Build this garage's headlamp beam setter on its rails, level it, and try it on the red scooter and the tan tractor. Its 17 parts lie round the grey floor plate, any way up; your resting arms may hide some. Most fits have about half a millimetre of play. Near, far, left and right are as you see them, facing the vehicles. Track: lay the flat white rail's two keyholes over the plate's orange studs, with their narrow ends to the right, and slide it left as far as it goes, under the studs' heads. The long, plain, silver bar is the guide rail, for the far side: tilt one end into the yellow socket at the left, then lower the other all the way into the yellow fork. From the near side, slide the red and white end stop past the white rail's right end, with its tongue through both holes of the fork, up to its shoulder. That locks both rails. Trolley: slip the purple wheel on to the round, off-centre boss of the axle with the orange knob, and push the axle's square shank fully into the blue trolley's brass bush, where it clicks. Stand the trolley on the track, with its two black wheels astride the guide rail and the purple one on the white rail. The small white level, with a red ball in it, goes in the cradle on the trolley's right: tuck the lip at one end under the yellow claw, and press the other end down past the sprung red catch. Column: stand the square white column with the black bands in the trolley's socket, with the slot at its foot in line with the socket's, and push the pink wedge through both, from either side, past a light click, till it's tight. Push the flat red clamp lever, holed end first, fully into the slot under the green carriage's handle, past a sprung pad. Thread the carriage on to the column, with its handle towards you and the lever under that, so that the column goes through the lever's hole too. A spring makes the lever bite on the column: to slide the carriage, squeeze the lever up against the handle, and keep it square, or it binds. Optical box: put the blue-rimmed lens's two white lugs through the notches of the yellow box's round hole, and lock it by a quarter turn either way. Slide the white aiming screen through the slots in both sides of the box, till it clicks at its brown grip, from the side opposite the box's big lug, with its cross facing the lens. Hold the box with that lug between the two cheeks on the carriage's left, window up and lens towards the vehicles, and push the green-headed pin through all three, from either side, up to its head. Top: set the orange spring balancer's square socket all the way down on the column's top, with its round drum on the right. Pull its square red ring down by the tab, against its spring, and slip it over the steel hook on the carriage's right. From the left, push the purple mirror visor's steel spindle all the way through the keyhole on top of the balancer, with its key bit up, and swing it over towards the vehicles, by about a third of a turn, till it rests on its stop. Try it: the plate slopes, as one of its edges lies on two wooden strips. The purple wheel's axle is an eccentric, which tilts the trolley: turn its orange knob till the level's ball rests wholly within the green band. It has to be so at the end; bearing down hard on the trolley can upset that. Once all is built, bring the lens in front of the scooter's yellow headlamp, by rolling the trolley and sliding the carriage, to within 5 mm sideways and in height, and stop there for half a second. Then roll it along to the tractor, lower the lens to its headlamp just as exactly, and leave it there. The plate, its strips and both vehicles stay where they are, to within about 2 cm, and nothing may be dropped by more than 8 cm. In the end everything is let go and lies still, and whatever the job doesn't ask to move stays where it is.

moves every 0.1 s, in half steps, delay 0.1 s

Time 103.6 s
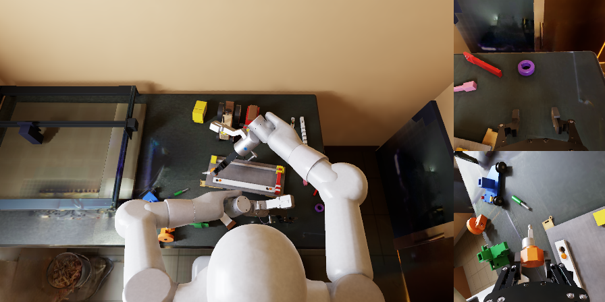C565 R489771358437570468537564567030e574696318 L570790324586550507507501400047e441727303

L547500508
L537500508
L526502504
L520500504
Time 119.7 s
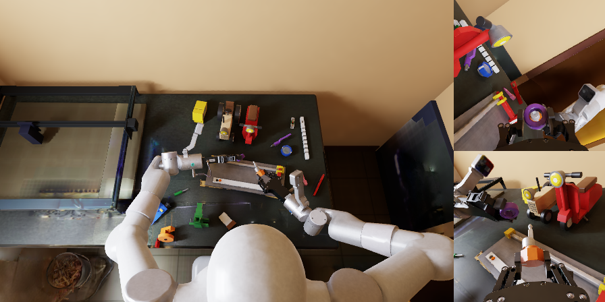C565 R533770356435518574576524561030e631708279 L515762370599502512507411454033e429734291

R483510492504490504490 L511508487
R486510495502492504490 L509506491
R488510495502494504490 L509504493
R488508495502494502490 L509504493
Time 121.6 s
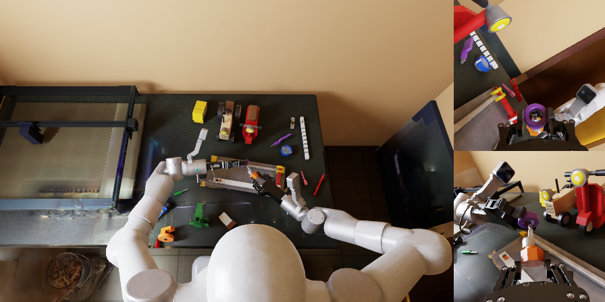C565 R528772354426510567567525570030e628712282 L518765366599501511506411454033e429737288

L511506487
L512508481
L510510481
L510510481
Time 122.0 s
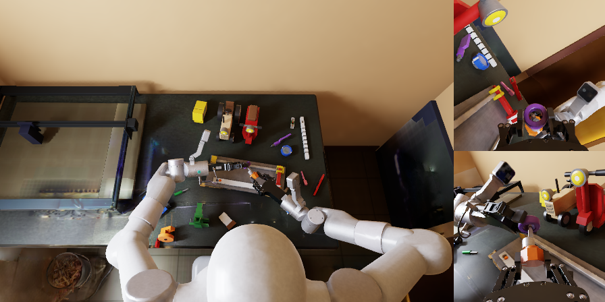C565 R528772354426510567567525570030e628712282 L521765363599502511507412454033e429737287

L512510483
L507506491
L505504490
L507504491
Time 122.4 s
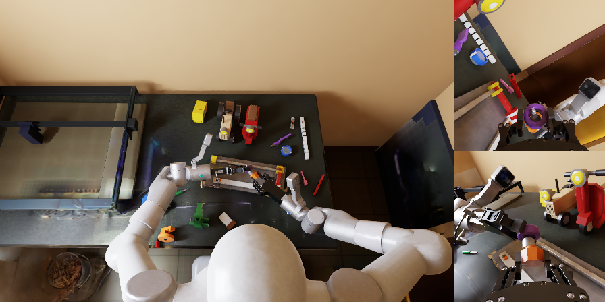C565 R528772354426510567567525570030e628712282 L522767361599502511507412454033e429739285

L507508489
L507508489
L509508487
L511508485
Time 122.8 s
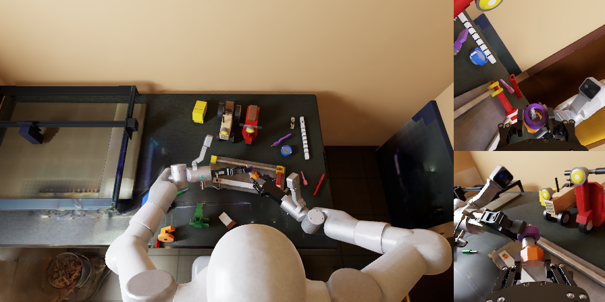C565 R528773354426510567567525570030e628712282 L523768360599502512507412453033e429739284

L512508483
L509506485
R498496502 L509506485
R498494502 L509504485
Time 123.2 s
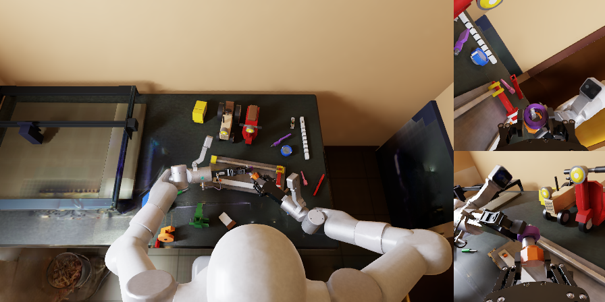C565 R528773354427510567567525570030e628712282 L523768360599502513508412453033e428740283

R498494502 L509504485
R498494502 L509504487
R498494502 L509504487
R498494502 L509504487
R498494502 L509504487
R498494502 L509504487
R498496502 L509504487
R498496502 L509504487
R498494502 L509504487
R498494502 L509504487
R498496502 L503500494
R498496502 L498496502
R498496504 L493494509500502502490
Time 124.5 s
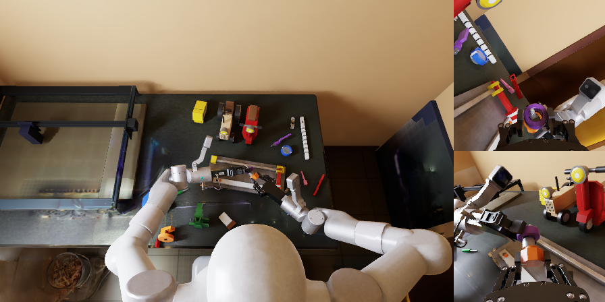C565 R528773354426510567567525570030e628712282 L523768360599501512507412453033e428740284

R500496504 L489490515
L491494511
L489496513
L489494513
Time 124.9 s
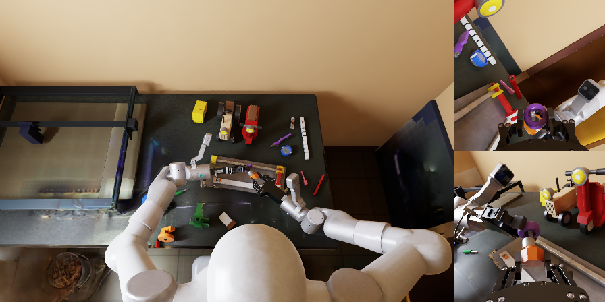C565 R527772354426510567567525570030e628712282 L522766361599502512507412453033e428739285

L491494515
L495496508
L495498506500500500490
L493496507
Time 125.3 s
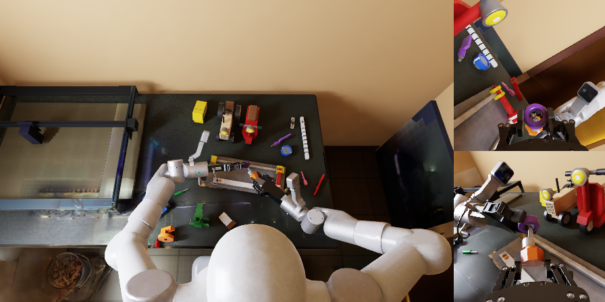C565 R527772354426510567567525570030e628712282 L520765363599502512507412453033e428738286

L491496511
L493494511
L497498506
hold
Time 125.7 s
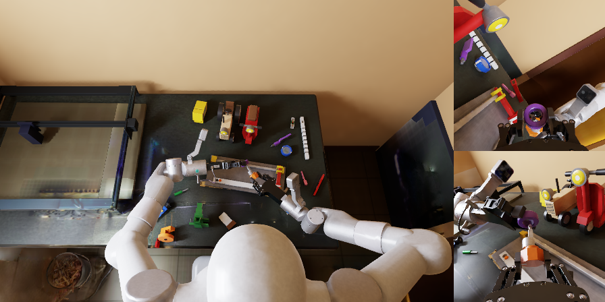C565 R527772354426510567567525570030e628712282 L518764365599501512507412453033e429737287

hold
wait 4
L500500502
L500500502502504500490
L505504494
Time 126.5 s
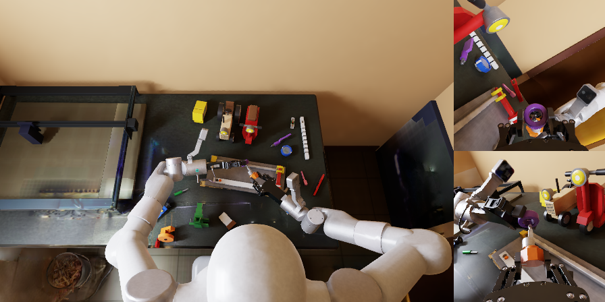C565 R527772354426510567567525570030e628712282 L518764365599502511507412453033e429737288

L509506489
L512508483
L512510481
L510510483
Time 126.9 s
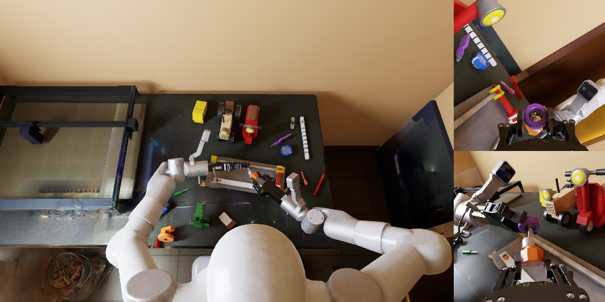C565 R527772354426510567567525570030e628712282 L521766363599502510507412452033e429737288

L510510483
L505506490
L505504490
L507504491
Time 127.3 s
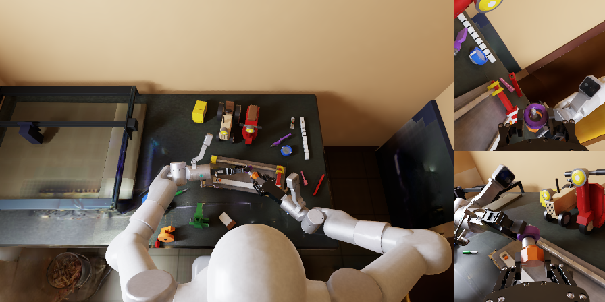C565 R527772354426510567567525570030e628712282 L522767360600502510507412452033e429739286

L507506489
L507506491
L507504491
L507506491
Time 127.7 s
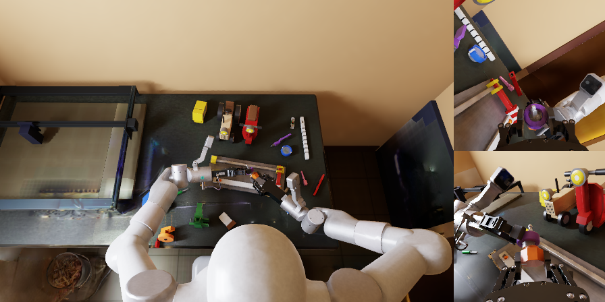C565 R528772354426510567567525570030e628712282 L524768359599502510507412452033e429739285

L505504490
L502502496
hold
hold
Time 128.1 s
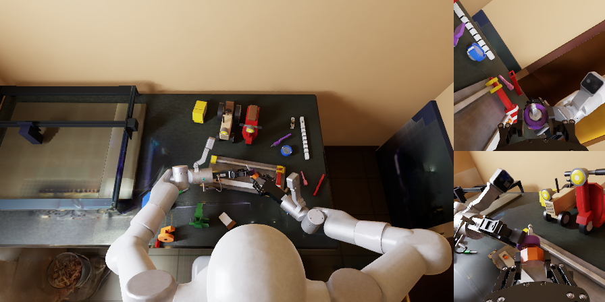C565 R528772354426510567567525570030e628712282 L524769358599502510507412452033e429740284

hold
L500500498500500500514
L500500498500500500508
L500500498500500500506
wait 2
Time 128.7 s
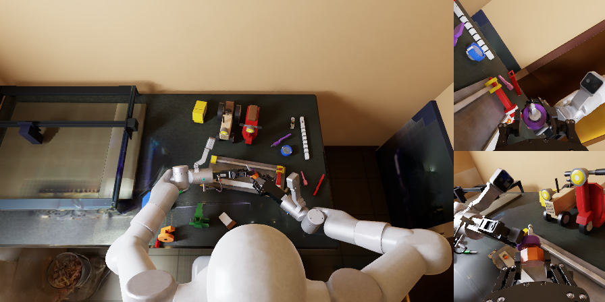C565 R528772354426510567567525570030e628712282 L525769357599502510507412452041e428740283

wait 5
L470500497
L440498494
L444502497
L447504487503498512500
L440508476508496523500
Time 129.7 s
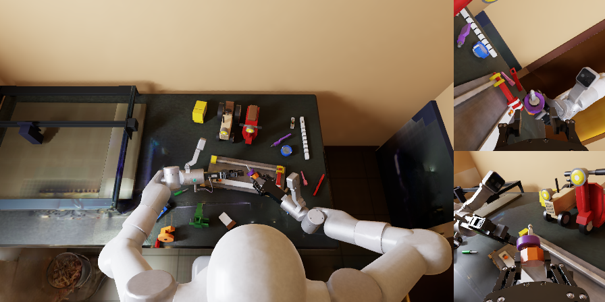C565 R528772354426510567567525570030e628712282 L515769356599503510508413452041e423738281

L438506478508494521500
L442504476506496519500
L438504474508498519500
L432504476508498521500e454476453
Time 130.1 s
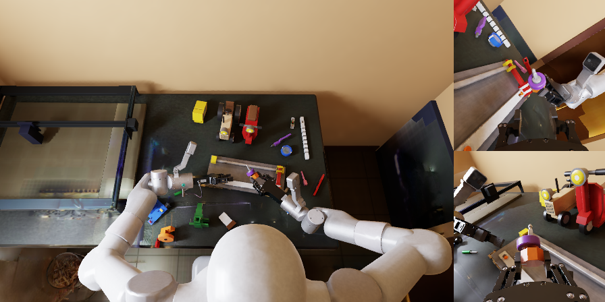C565 R528772354426510567567525570030e628712282 L504770352598517514522418448041e412733273

L432506474508496521500e458476452
L432502472506496519500
L432504472506498519500
L432504474506498517500
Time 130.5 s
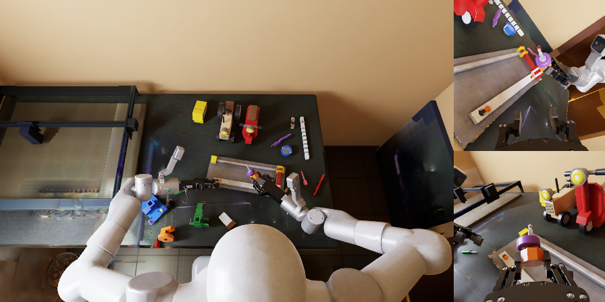C565 R528772354426510567567525570030e628712282 L490771346594530517534424444041e403727264

L430506473506498519500
L432506474506498519500
L432504474506498517500
L430504471506498517500
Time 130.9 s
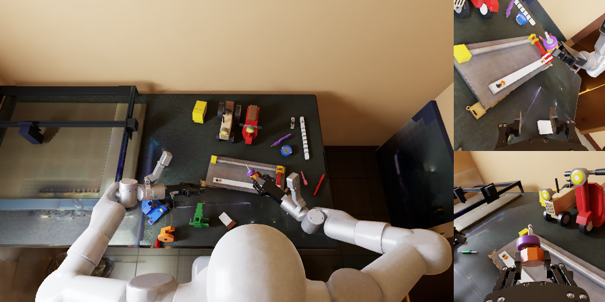C565 R528772354426510567567525570030e628712282 L476772341589540520544432441041e396717257

L432504472506498517500
L432504472506498519500
L430506471506498519500
L432506472506498517500e485444470
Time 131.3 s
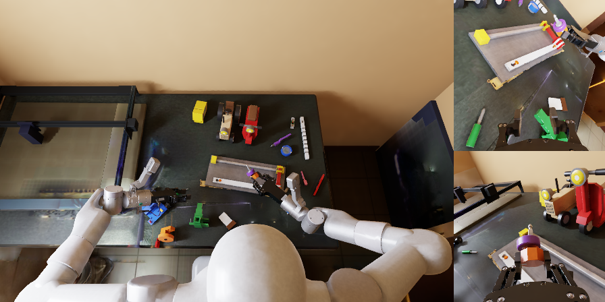C565 R528772354426510567567525570030e628712282 L463773336583550524553441439041e390706251

L432506472506498517500e488442475
L433508470506500519500
L430510471504498518500
L430510471504498518500
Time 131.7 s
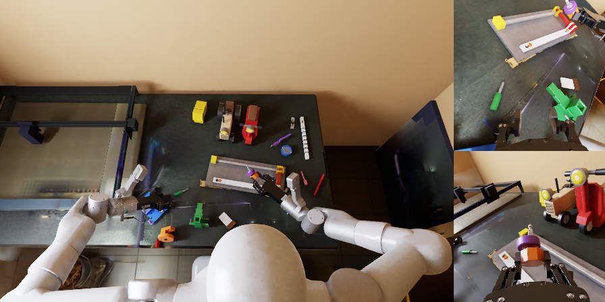C565 R528772354426510567567525570030e628712282 L449773331576558528560451437041e388693247

L431512469506500521500
L433512470506500521500
L433514470506498523500
L432516472506498525500
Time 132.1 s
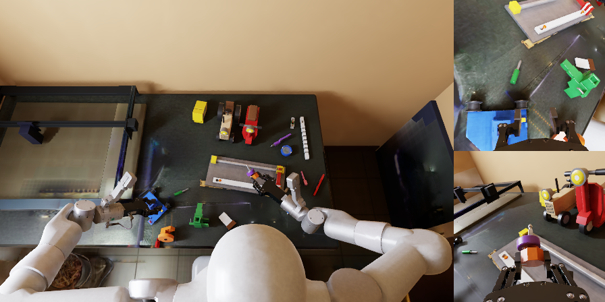C565 R528772354426510567567525570030e628712282 L435775326567566533567464435041e388678246

L440514474506500523500
L463510482503500512500
L471512487505500513500
L471514491506500517500
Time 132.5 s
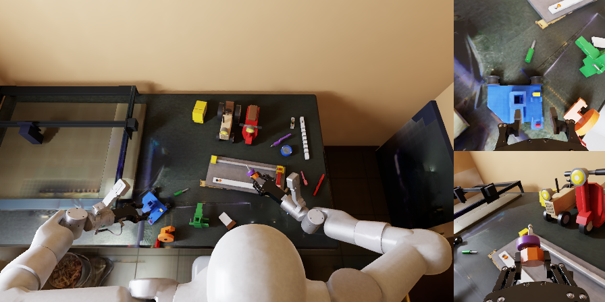C565 R528772354426510567567525570030e628712282 L425777322558573536571476434041e390669247

L471514487504502516500
L479510490505502513500
L485508493503500510500
L490510495503500510500
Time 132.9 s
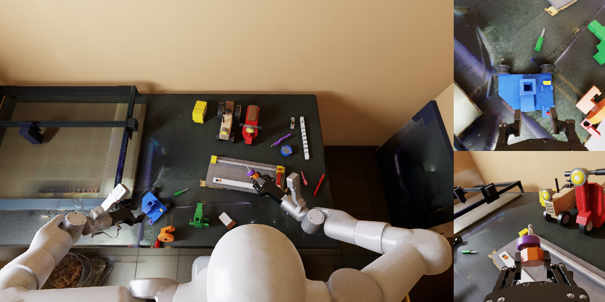C565 R528772354426510567567525570030e628712282 L420780321550577539573486433041e390666247

L494514499503500512500
L498514500503500512500
L498512500505502513500
L498512500505502511500e499506492
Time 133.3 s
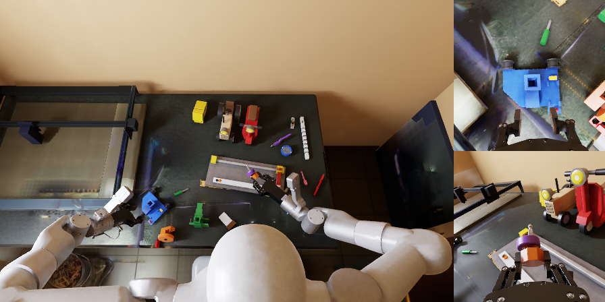C565 R528772354426510567567525570030e628712282 L418782321543580542574495433041e391665247

L498512500503500508500e497508490
L500504502
hold
hold
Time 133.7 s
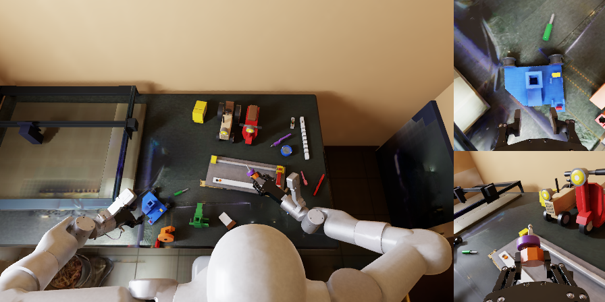C565 R528772354426510567567525570030e628712282 L418784321539581543574500433041e390667246

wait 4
L509518509
L517530516
L518532518
L511526515
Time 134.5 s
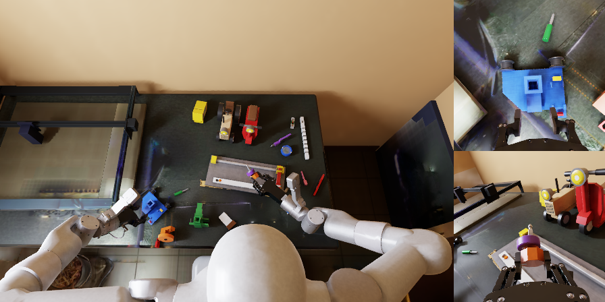C565 R528772354426510567567525570030e628712282 L420787323540581543574500432041e389671246

L505516509
L505512507
L503514506
L505514507
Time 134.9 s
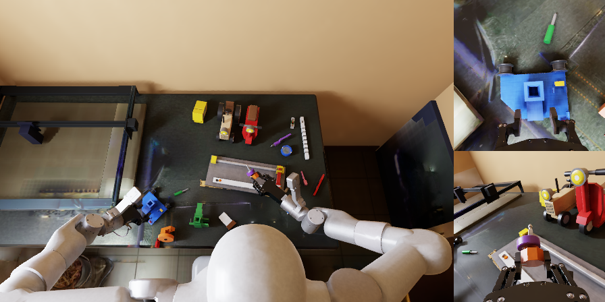C565 R528772354426510567567525570030e628712282 L422791325540581543574500432041e388676246

L503512506
L502510504
L502510504
L502510504
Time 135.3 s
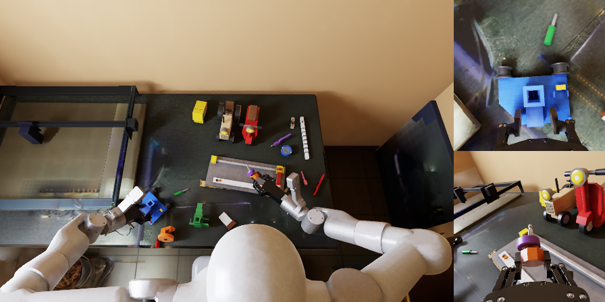C565 R528772354426510567567525570030e628712282 L423793326540581543574500432041e388679246

L500508504
L498504504
L500504502
L500502502500500500460
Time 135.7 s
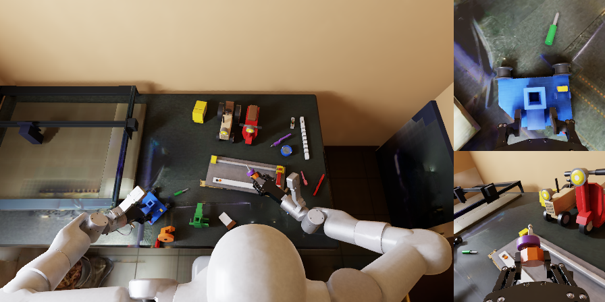C565 R528772354426510567567525570030e628712282 L423794326540581543574500432041e388681246

L498502502500500500460
L498500502500500500471
L498502500500500500477
L498502500500500500476
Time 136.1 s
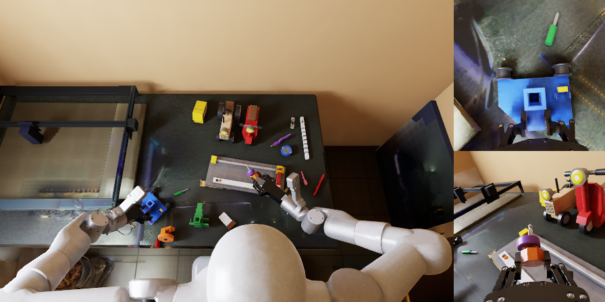C565 R528772354426510567567525570030e628712282 L423794326540581543574500432024e388680246

L498500500500500500476
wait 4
L500466500
L500432500
L500444504
L501478506
L504496502
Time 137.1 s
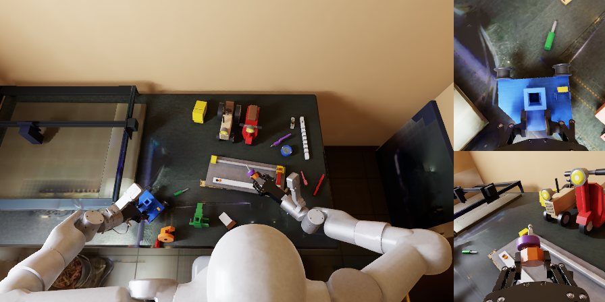C565 R528772354426510567567525570030e628712282 L422786326539582543574500432024e389673246

L506496505
L506494505
L506494505
L504494504
L504494504
L504494504
L504494504
L503496506
L503496506
L502496504
L501494506
L501496506
R502496496493500509490 L529486515499496490490
R503490494488500519490 L556478525496492480490
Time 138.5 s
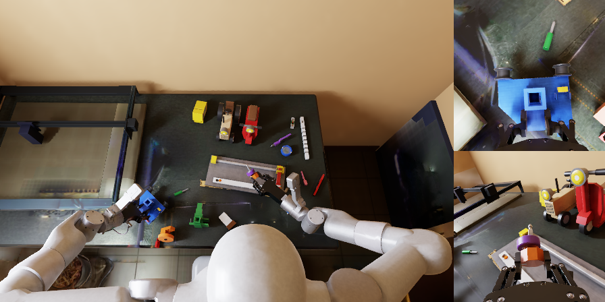C565 R527772354426509567567526570030e628712282 L423786326540581542574498433024e389673246

R505490494488500521490 L567472530496492476490
R507492495488502521490 L565472530498494478490
R509492495488502521490 L567472532498494478490
R509492493488500521490 L571470535498494478490
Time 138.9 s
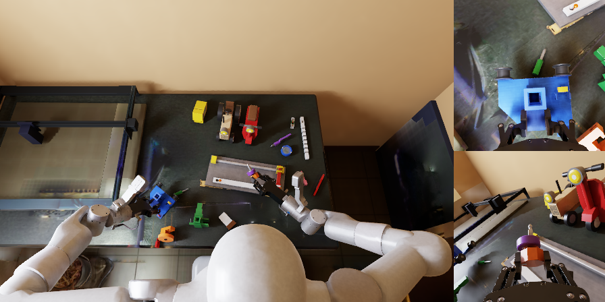C565 R528769353425504566561542567030e628713281 L435782330549576542577484438024e388678246

R506498497493500513490 L546478524499496486490
R508498497493502513490 L546478524499496486490
R507492495490502517490 L556476527498494484490
R507490493488500521490 L571468535498494480490
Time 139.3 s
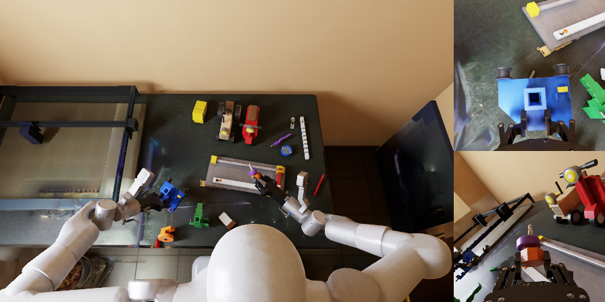C565 R529768352425499566555554564030e629714279 L445779335556572542577474442024e388685246

R507494495493500513490 L546476524499498488490
R505496494491502513490 L548476525501498488490
R507492493488502519490 L557472530500494484490
R505490490488500521490 L573466533498494480490
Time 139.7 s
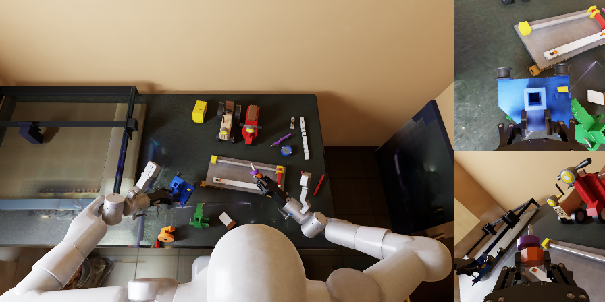C565 R529766352426494567548564559030e629716278 L455775339561567543576466445024e388693247

R505498492493500511490 L546476522501498488490
R505496492491500513490 L548474525501498488490
R507490493488500519490 L557472530500496484490
R507488491488500521490 L573464535500494480490
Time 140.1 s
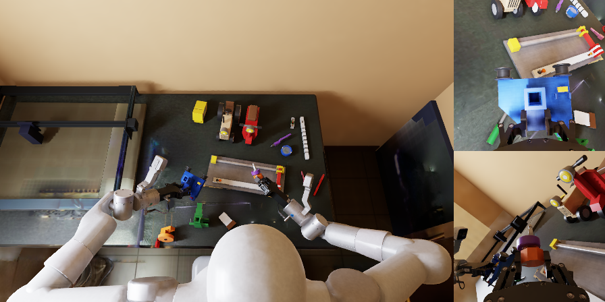C565 R530764350427490567540573555030e629717276 L466772344565562543574457449024e389702249

R505496492493500513490e504510482 L544474522499496488490
R505496492491500513490e502510482 L546474520499498488490
R507494493488500519490 L558470528500496484490
R507490491486500521490 L571464533500494480490e530568521
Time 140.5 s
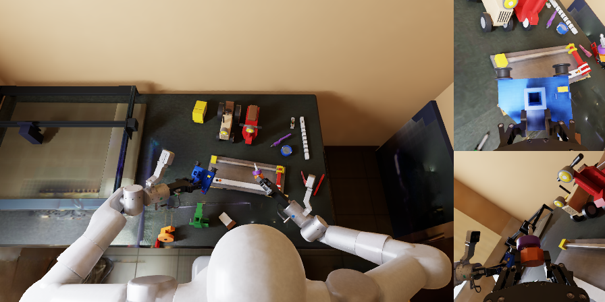C565 R531762349428485568530581550030e630718273 L476768348569557545572450452024e392711252

R503496492491500513490 L544476522499496488490e523548512
R503494492493500513490 L546476520499496486490
R505492492490502519490 L554476525498496484490
R505490490488500521490 L572466529498496480490
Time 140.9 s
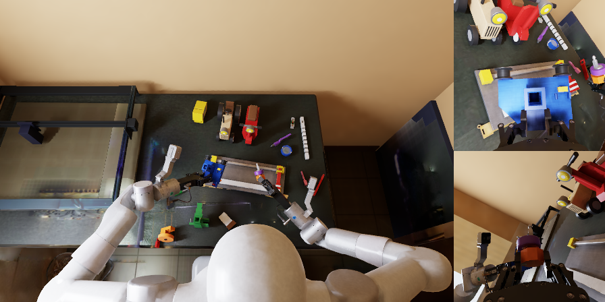C565 R532760348431482570521588544030e630719272 L486764353573551546569442456024e397721255

R501494492491500513490 L546476520499496488490
R503492494491500513490 L547476516497496486490
R507490493488500519490 L558474522498496484490
R507490491488500523490e501516472 L574466525498496480490
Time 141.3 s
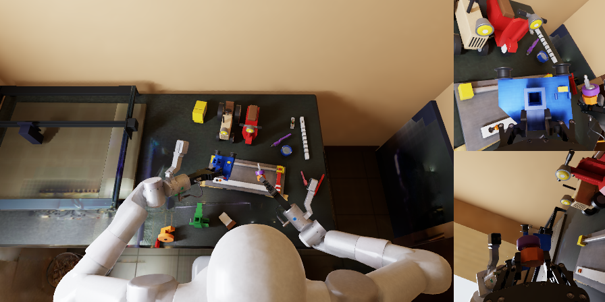C565 R533758347433478571510592537030e630720270 L496761357575545548564435460024e403728259

R505496494493500513490e501516472 L546474518499496486490
R505500492491502513490 L546476518500496484490e537536512
R503496490488500519490 L558474524498494480490e551544515
R501490490486500523490 L572466523496494476490
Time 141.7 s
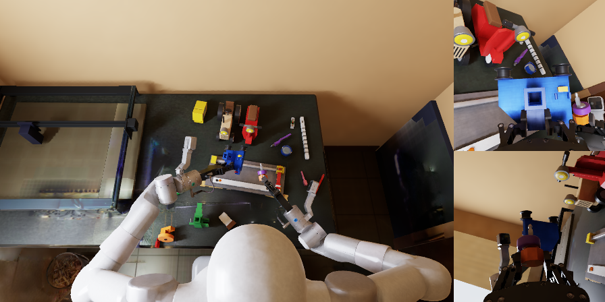C565 R534756346436475573498595531030e630722266 L507757361578537550558427463024e410736263

R501494494491500513490 L545476514498496484490
R501494492493500515490e497516470 L547476514498494482490
R505492494490500521490e495522463 L557474517496492478490
R505498490486500521490 L565472510494494473490
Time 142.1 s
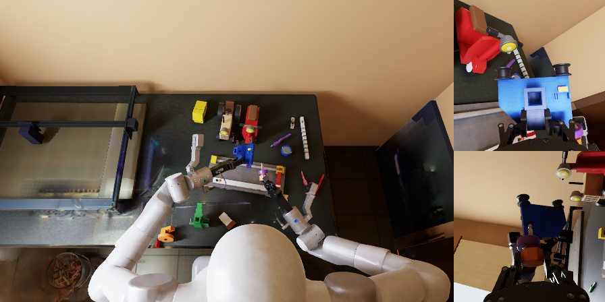C565 R534754346439472574486596525030e630724263 L517753365580529553550419468024e418742265

R503500492491500513490 L538484506498496484490
R500500496 L530488501498496484490
Re496512476 L532486501496494482490
Re497514472 L536484497496494480490e539526488
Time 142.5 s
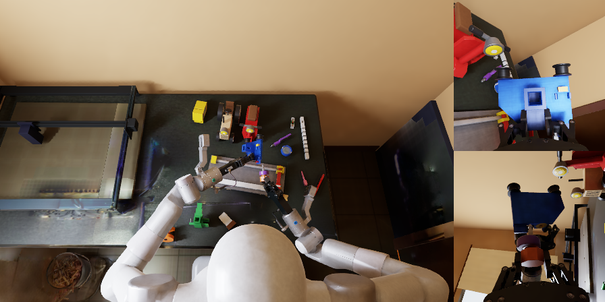C565 R534753345441471575479596521030e629726260 L525750367580520556541413473024e425747266

R504506496 L530488497498496484490e535522487
R500506496 L520490500499498488490
L512488497499496488490
Re496508482 L509490493497494486490
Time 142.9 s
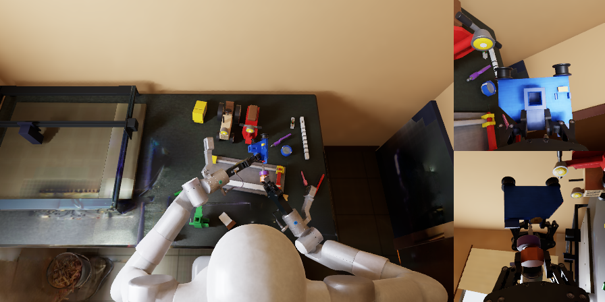C565 R534753345442471576478596520030e629728257 L530750366580514558533409476024e431750264

Re496510478 L511492487498496484490
R502504498 L513488489500496484490
R500504496 L513488491499496486490
L511492491499498488490
